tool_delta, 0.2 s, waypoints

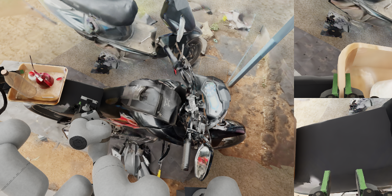R -376 977 379, -25 64 72, 86 49 -14, 38. L -808 995 613, 30 69 66, 94 -34 -6, 10. Camera 1910, -2 92 40, 100 2 0

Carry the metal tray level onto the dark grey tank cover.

R500500500500500500499 L502498502500501500491
